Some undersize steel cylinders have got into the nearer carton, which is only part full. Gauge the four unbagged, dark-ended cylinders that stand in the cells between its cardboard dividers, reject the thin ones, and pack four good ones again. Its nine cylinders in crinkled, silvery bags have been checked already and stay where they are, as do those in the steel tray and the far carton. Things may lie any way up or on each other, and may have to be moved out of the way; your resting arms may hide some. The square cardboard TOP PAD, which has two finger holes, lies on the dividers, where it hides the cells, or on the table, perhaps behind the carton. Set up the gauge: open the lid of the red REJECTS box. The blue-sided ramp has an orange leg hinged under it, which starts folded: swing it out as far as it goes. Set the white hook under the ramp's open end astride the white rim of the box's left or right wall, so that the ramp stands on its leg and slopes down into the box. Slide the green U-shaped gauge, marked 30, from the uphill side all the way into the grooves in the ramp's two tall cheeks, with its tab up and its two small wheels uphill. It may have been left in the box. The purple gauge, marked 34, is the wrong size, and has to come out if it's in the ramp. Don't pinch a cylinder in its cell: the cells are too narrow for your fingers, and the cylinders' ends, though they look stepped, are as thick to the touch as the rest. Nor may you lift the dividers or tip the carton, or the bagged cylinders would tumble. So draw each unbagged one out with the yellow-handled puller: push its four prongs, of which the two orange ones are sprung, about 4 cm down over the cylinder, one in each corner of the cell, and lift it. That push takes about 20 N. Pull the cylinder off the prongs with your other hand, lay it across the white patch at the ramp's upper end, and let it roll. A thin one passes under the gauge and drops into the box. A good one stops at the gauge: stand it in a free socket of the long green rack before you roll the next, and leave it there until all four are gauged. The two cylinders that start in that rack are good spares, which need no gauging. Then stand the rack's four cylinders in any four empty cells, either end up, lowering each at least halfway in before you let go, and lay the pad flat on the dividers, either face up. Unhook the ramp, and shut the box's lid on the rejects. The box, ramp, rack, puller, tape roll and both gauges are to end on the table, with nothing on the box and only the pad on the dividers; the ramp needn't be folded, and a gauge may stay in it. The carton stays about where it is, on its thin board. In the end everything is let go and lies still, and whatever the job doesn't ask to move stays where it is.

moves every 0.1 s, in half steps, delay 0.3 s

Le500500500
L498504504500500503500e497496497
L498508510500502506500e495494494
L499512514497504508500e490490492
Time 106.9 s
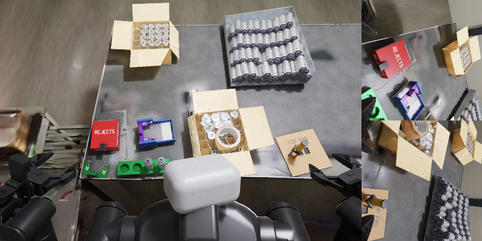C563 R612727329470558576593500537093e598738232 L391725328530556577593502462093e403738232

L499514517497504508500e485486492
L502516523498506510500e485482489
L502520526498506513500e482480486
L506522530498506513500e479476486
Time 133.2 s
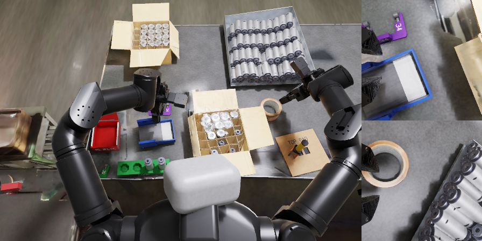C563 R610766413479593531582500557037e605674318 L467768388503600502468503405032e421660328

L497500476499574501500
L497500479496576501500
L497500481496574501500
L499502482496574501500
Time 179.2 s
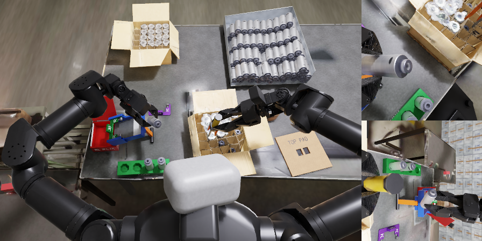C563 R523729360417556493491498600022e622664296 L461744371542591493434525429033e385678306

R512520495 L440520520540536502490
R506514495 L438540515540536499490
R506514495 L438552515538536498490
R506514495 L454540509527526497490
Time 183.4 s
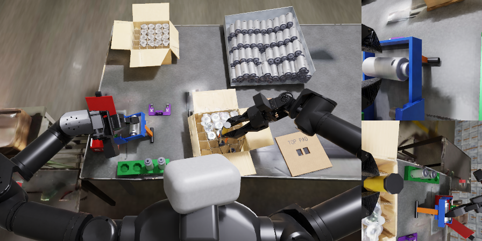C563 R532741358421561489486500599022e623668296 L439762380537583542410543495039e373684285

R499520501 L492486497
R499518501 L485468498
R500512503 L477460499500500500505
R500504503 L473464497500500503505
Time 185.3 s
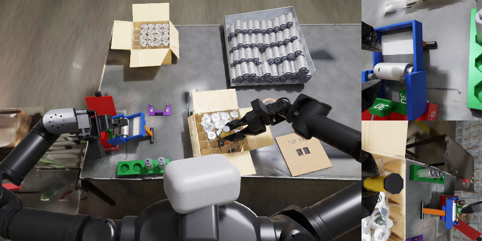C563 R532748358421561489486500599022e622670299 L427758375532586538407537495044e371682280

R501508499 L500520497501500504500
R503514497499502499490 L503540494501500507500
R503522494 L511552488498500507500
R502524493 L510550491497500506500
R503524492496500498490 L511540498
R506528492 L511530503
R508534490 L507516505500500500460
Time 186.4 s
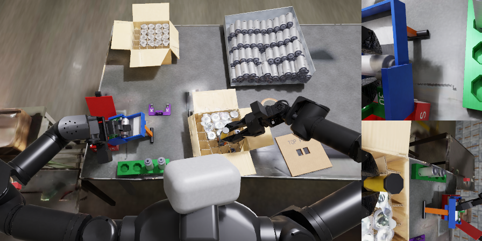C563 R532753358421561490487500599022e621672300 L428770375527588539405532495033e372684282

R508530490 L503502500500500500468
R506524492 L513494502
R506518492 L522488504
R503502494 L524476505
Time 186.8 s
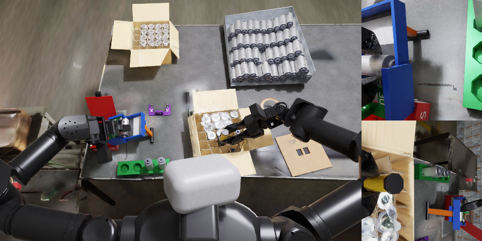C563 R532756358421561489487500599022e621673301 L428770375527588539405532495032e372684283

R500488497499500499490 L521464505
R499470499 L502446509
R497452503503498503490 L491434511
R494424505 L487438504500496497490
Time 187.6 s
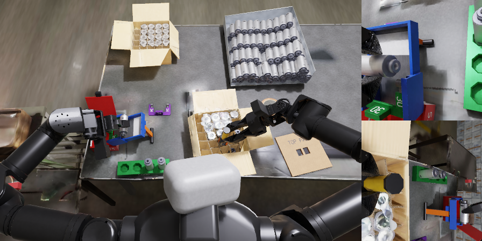C563 R533748357422562488486502599022e622670298 L429758373527589536405531492032e372682282

R494402503 L519460426467456490490
R494420503 L521470422465456486490
R494438503 L521482427465456483490
R497466500 L517490436467454479490
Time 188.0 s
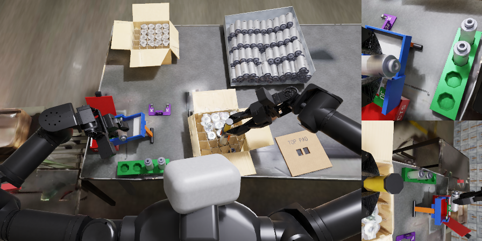C563 R533730358422562488486501599022e624665293 L431751361523595522413530461032e371681278

R497482500 L520494442469454477490
R497492500 L518496451470456473490
R497492500 L519496456472456472490
R497492500 L516498467475454469490
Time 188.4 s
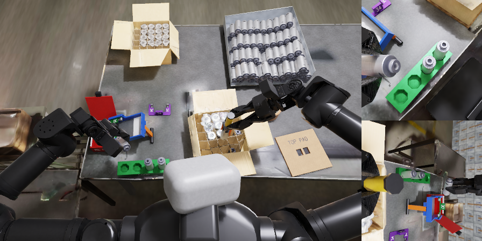C563 R533721358422562489486500599022e624662292 L435748346531595506436526427032e369682270

R497492500 L520498471476454468490
R497492500 L516502482479454465490
R499494501 L518506490482454462490
R499496501 L516536497485454462490
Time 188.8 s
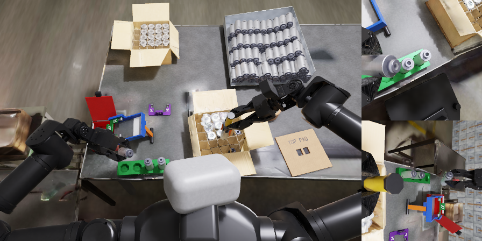C563 R533721358422561489486500599022e624662292 L439748338551586500470518407032e369682261

L515562502488454463490
L514584498488458463490
L513594499492460464490
L510576496493472474490
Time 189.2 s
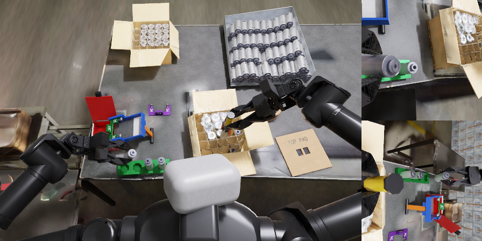C563 R532721358422561489486500599022e624662292 L443752337571570513507511401032e369684252

L509552492492484483490
L508518500499492490490
L506504497
L507494502
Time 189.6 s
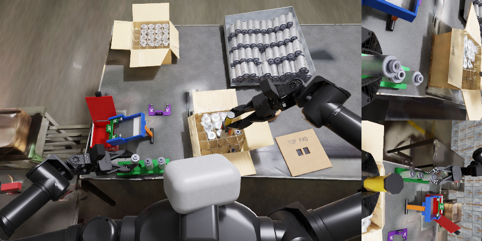C563 R532720358422561489486500599022e624662292 L445768338579555528533502406032e369685251

L506492503
L506492503
L506492503
L506492503
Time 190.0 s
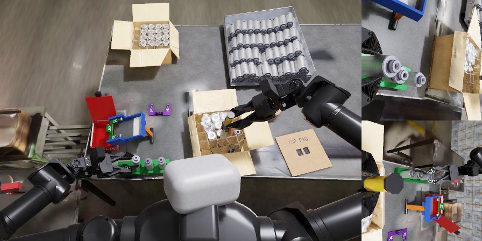C563 R532720358421561489486500599022e624662292 L445770337579553530535500406032e369686252

L506492503
L504494502
L504494502
L501496501
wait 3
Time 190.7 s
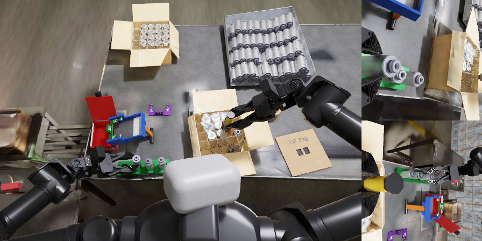C563 R532720358421561489486500599022e624662292 L446769337580553530535500406032e369686252

L499508499499500501490
L500518497498500504490
L502524496
L502524496
L501516499
L504510499
L507506502
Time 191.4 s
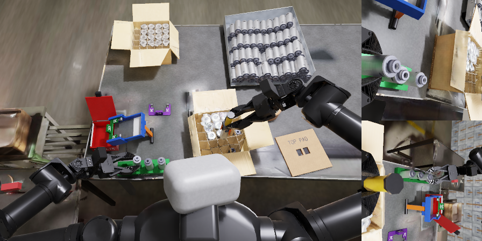C563 R532720358421561489486500599022e624662292 L446772337579554530535501406032e369686254

L508506500
L501506499502500493490
L496506498504500486490
L493510495504500483490
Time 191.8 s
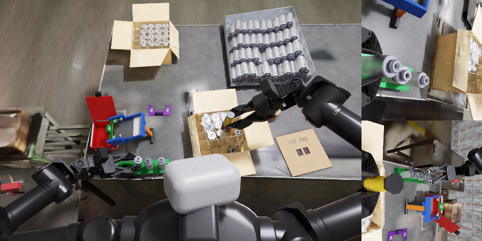C563 R532720358421561489486500599022e624662292 L447774337579554530535500406032e369687256

L492512494505500485490
L493510495503500492490
L496508496
L499504499
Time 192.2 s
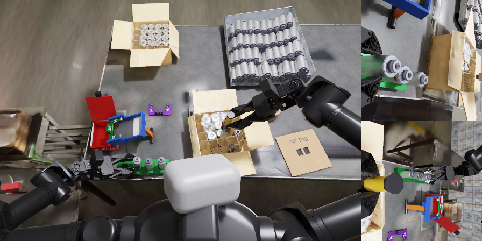C563 R532720358421561489486500599022e624662292 L446774337584545531535500406032e369687259

hold
hold
hold
hold
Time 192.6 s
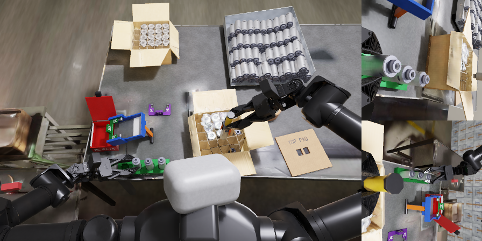C563 R532720358421561489486500599022e624662292 L445775337585543532535500406032e369688261

R481496503498504504490 L499508499500500494490
R463494507498508510490 L494514497502500490490
R430494509498512515490 L495518494500500497514
R409496513498516521490 L497512494499500501512
R395492512497516524490 L501502499500500500510
R392494515497518527490 L497506497
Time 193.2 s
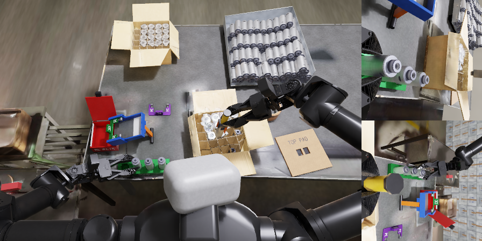C563 R526719360418557493492499600022e623662293 L445776337586539532535500406032e369689264

R395492512499518525490 L496508496
R402496508499516523490 L496510496
R428498504501510516490 L483488491
R450500499499506511490 L471466486
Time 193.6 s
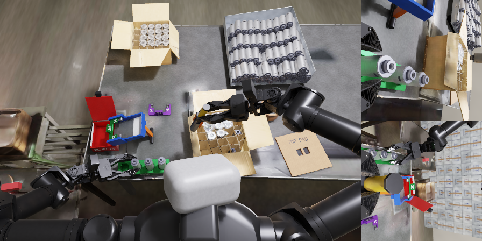C563 R505716365409541506507499600022e620663300 L445776337587538533535501406043e369689264

R477500499500502506490 L468442491498504504513
R493500495 L473432494498508507513
L495420510499518514510
L515418516498526521500
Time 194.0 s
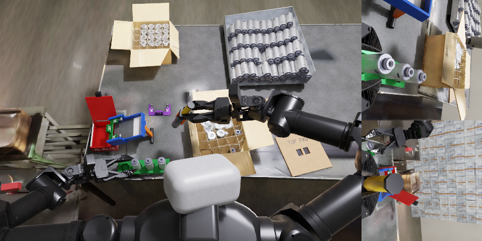C563 R492715367406531514515500599022e616666305 L442771335587539530533499406044e369688259

L543418539502528520500
L555428552503526519500
L575436565502528517500
L583438573502526517500
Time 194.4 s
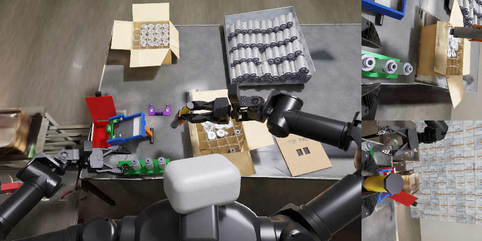C563 R492715367406531514514500599022e616666306 L444754337585550515517499402055e369685256

L587446578501522516500
L587452581502520514500
L584460581502518514500
L583462579501516513500
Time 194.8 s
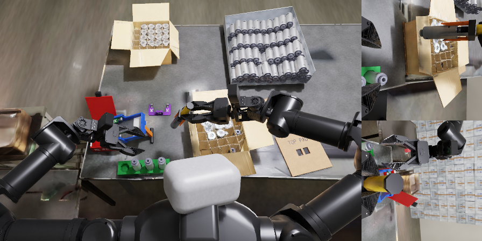C563 R491715367406530513514500599022e616666306 L459743349581558501501500400055e371683273

L561472561501512510500
L540482544501506507500
L513496523
L501502507
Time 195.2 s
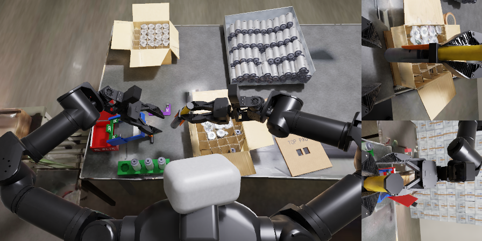C563 R492715367406530513514500599022e616666306 L476734364576565491488501401055e380678298

L494506503
L494506503
L494506503
L494506503
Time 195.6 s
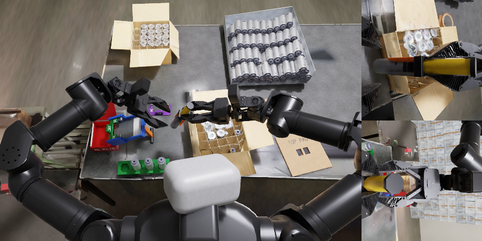C563 R492715367406530513514500599022e616666306 L480732368575566490486501401055e384677305

L494506503
L496504501
L497502500
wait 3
L516518497
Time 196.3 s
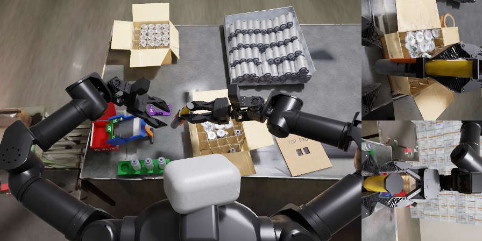C563 R492715367406530513514500599022e616666306 L479733368574566490487500401055e384677305

L531534493
L539542486
L537538488499500501500
L522522491499500501460
L507508493499500501460
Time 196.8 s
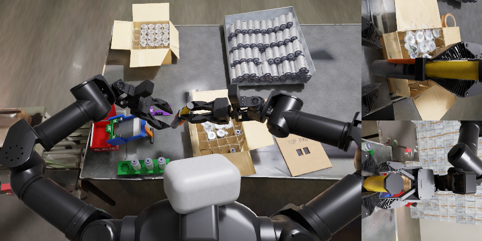C563 R492715367406530513514500599022e616666306 L483737368574567491487501401055e385677306

L501502499500500500460
L503500500501500499472
L501500501501500499472
L500500500500500500472
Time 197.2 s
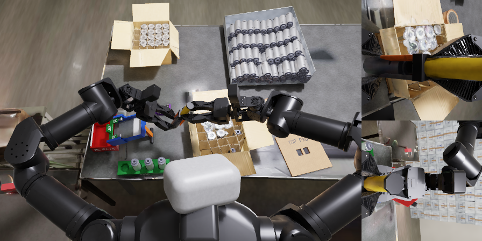C563 R492715367406530513514500599022e616666306 L486741367573567491487500401029e387678308

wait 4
R504488499 L497510500
R509476498 L493520501
R511464501 L489530502
R513460502 L484534503
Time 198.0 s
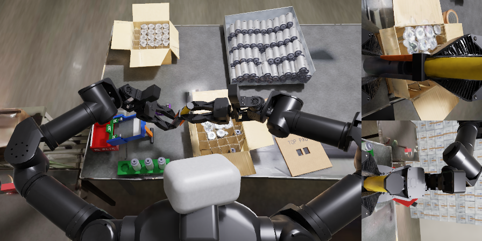C563 R492715367406531513514500599022e616665305 L487741367574567491487501401029e386679308

R514462501 L481532503
R517480498 L488518505503502500490
R531504493497498494490 L476500509512514508490
R543524488498496491490 L466486510518524514490
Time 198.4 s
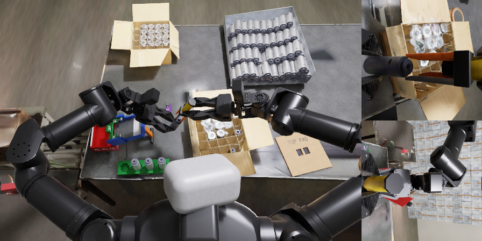C563 R493707366405529513514500599022e618664303 L484747366573568491487500401029e386680308

R569552481497492484490 L454470518524534521490
R589568473497488479490 L442466520531542528490
R602574475497488479490 L439472523537544526490
R605574473498488480490 L441482521539544522490
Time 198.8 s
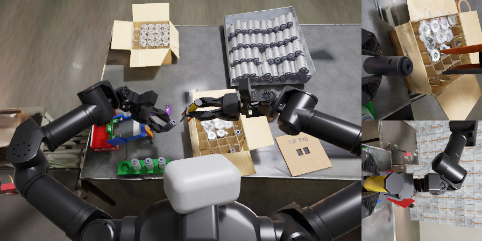C563 R500708364406533509510499600022e621664298 L477748367565575487474506404029e386679308

R606578471498488480490 L435492518539542519490
R603576471497488479490 L434492519540542515490
R599572472500488479490 L435492518540540512490
R598568474501488480490 L437492520539540510490
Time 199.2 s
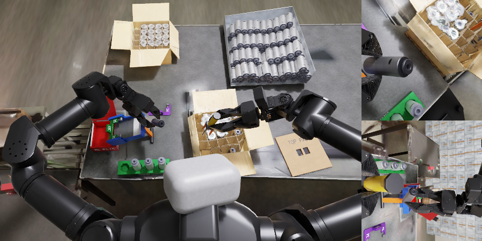C563 R520721357411546499498499600022e626668290 L464745371544589491441522422029e386676307

R573554480498494486490 L440506517539540505490
R550540487498498491490 L442520520541536501490
R526522493 L440540514538536500490
R513514499 L441550513537536499490
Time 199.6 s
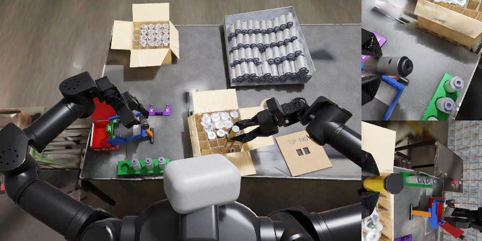C563 R539734350419557490487499599022e629672284 L451746374535594506418534453029e382676302

R506510497 L457538509527526497490
R506510497 L470524506516516497490
R504510499 L491504505510508496490
R504510499 L497496503
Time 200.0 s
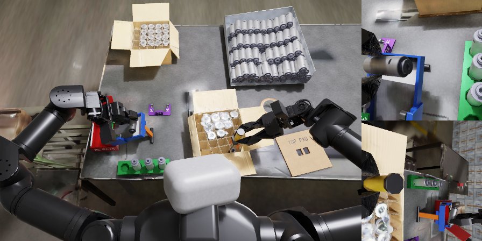C563 R543736350420559489486499599022e630673282 L439755378538590522410541488029e378679296

R504510499 L504492502
R504510499 L503492503
R504510499 L503494503
R503508497 L503494503
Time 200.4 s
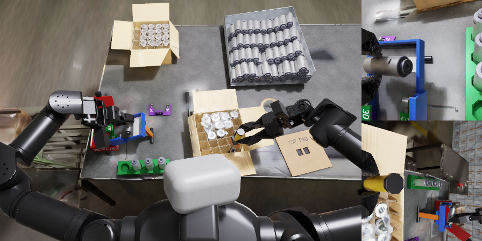C563 R543736350420559489486499599022e630673282 L436758378540588525409542495029e377680294

R501506499 L503494503
L503492503
L503492503
L503494503
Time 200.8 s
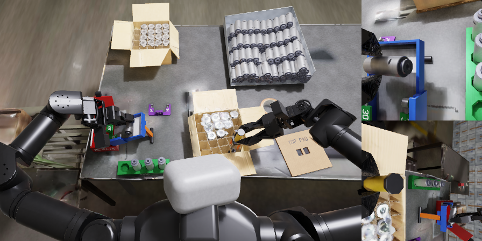C563 R543737349420560489486500599022e630673282 L436758378540588525409542495029e377680294

L501496501
L501496501
L501496501
L501496501
L501496501
L501496501
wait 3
L503504506503498500490
L505510509507496499490
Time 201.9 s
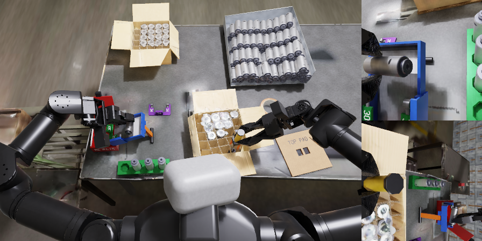C563 R543738349420560489487500599022e630673282 L436757378540588526410543495029e377680293

L507518505
L509522498
L507520502501500501490
L508518503504498502490
L507514502510496502490
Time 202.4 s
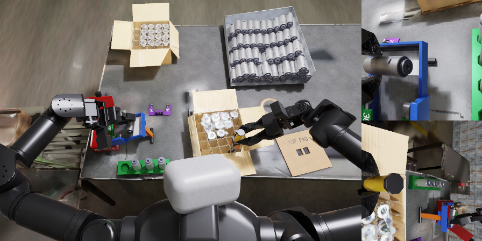C563 R543738349420560489487500599022e630673282 L437759380540587530410544495029e376681292

L506514495514494501490
L505514493515494502490
L506514492514494501490
L505510493507496499490
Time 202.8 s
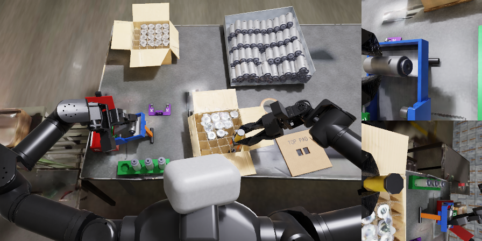C563 R543738349420560489487500599022e630673282 L439761381539585536410543495029e375682290

L502508493
hold
hold
hold
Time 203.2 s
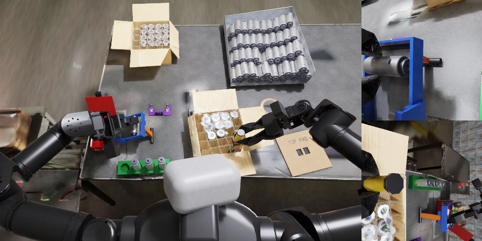C563 R543738349420560489487500599022e630673282 L439763380537582544410544495029e373683285

R500512500 L499502499500500503514
R500524500500500497490 L499502499500500503508
R500532500 L500500500500500500506
R500532500
R503530500
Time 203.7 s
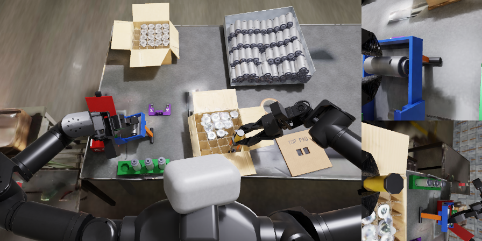C563 R543739349421560489487500599022e630673282 L439763380537582544410543495032e373683285

R501524501 L500504497
R500524500 L492486497
R500520500 L485470498
R501512499 L476462497501500501509
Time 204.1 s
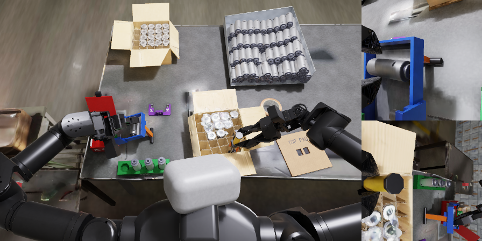C563 R543745349421561489487500599022e629674284 L439763381537582544410543495036e373683285

L473466494500502503509
L463488483495502507507
L453506475492502510500
L456516472492502510500
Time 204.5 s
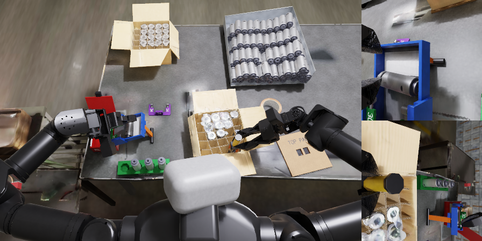C563 R543749349421561489487500599022e629674286 L437757380537582544410543496040e372682283

L461514478495502510500
L477510486497502506500
L487506495
L496506498
